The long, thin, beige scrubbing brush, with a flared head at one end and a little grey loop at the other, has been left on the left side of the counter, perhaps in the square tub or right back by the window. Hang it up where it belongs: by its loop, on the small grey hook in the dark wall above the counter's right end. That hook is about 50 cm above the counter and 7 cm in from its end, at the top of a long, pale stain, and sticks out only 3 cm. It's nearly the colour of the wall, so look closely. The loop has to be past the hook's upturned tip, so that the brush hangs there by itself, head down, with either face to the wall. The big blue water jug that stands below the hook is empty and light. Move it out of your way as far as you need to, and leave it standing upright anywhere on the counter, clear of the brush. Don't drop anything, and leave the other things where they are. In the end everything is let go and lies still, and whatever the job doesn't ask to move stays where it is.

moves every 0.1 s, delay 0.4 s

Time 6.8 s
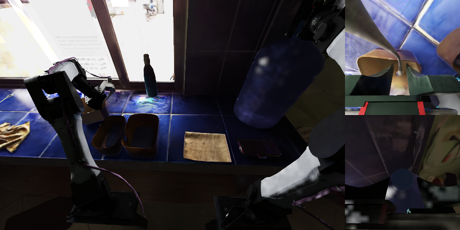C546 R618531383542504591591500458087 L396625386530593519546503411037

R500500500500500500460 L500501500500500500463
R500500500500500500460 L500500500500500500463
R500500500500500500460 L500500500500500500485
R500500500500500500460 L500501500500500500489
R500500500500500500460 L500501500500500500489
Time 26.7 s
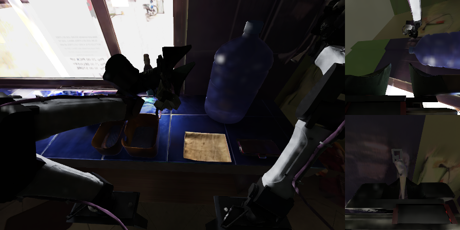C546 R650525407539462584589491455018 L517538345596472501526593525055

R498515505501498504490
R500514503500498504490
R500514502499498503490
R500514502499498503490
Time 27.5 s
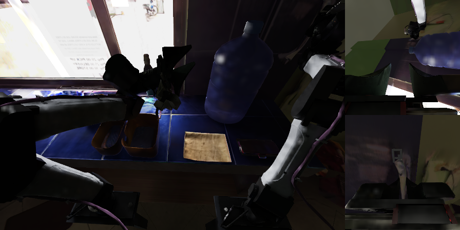C546 R649526409538452579589497455018 L517538345596472501526593525055

hold
hold
hold
hold
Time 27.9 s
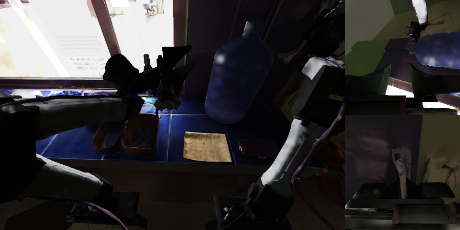C546 R649529410539454580590499456018 L517538345596472501526593525055

hold
R500500500500500500524
R500500500500500500524
R500500500500500500519
hold
R495507490
R490514479
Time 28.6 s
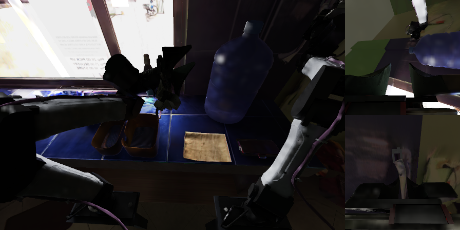C546 R649529410539454580590499456039 L517538345596472501526593525055

R491508481
R489491475
R487480470504500497500
R487481469504500497500
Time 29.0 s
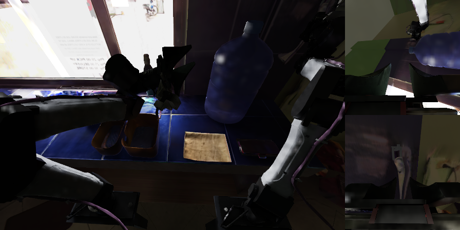C546 R648536409539456581590499456040 L517538345596472501526593525055

R491482477503500497500
R492486481503500498500
R493489483
R493489482
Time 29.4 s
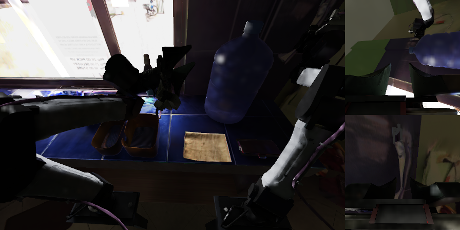C546 R645540403540457581590500456040 L517538345596472501526593525055

R494486482502500498500
R494483482503500498500
R494483483503500497500
R495484483503500497500
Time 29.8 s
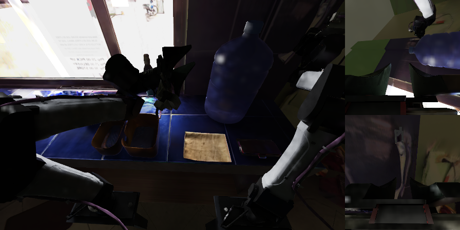C546 R643542400540457581590500456040 L517538345596472501526593525055

R496485484503500498500
R497484486502500498500
R498482488502500498500
R499481489503500497500
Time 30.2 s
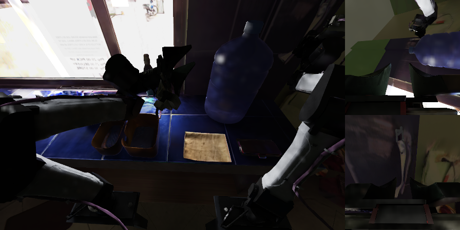C546 R641543398540456581590500456040 L517538345596472501526593525055

R499482489503500497500
R500483490502500498500
R500484490
R500485491
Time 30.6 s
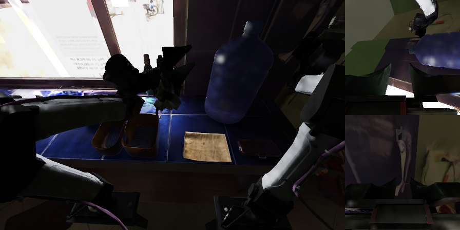C546 R641543397540456581590500456040 L517538345596472501526593525055

R499490495
R500499499
R500504502
R501503502
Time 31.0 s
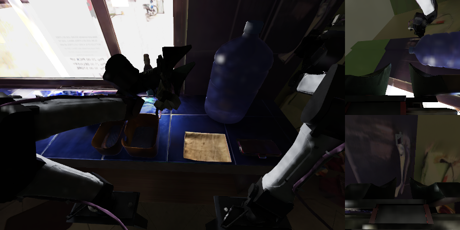C546 R641539395540454579589500455040 L517538345596472501526593525055

R501503501
R501502501
R501502501
R501502501
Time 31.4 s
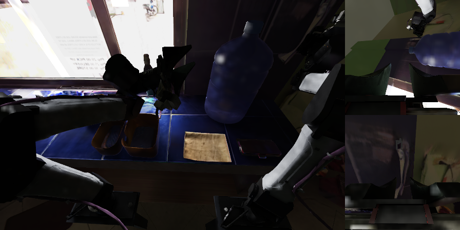C546 R641538394539454579590499455040 L517538345596472501526593525055

R501502501
R501502501
R501502501
hold
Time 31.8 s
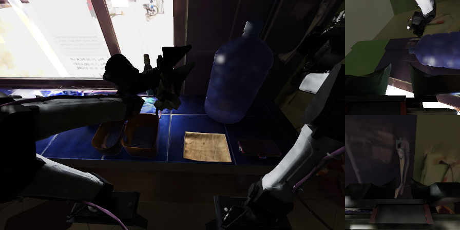C546 R641538394539454580590499456040 L517538345596472501526593525055

R501502501
hold
hold
hold
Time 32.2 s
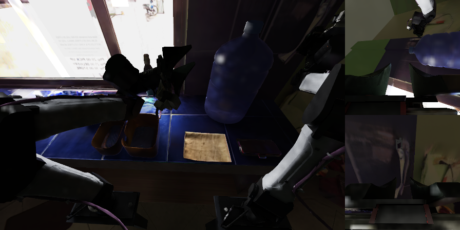C546 R641538394539454580590499456040 L517538345596472501526593525055

hold
hold
hold
hold
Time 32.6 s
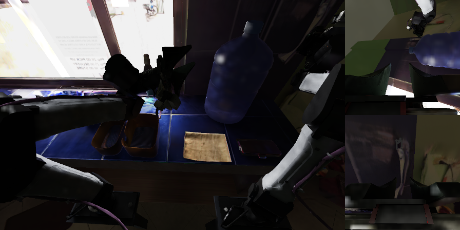C546 R641538394539454580590499455040 L517538345596472501526593525055

done
